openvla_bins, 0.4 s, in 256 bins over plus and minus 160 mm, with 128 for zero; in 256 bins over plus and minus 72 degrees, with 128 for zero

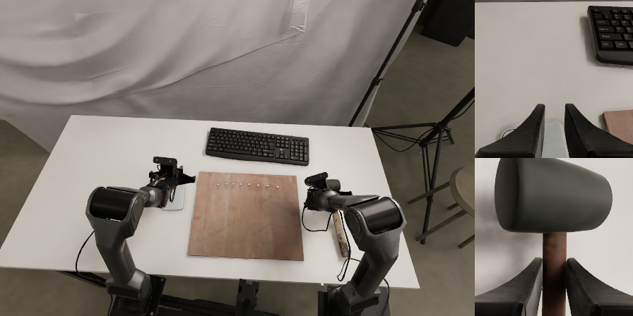R 347 154 987, 50 13 86, 84 -30 -45, 19. L -224 41 1015, 10 -35 93, 99 11 -6, 16. Camera 946, 1 -56 -83

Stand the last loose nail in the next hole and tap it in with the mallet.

130 135 134 128 129 127 0 128 128 128 128 128 128 41
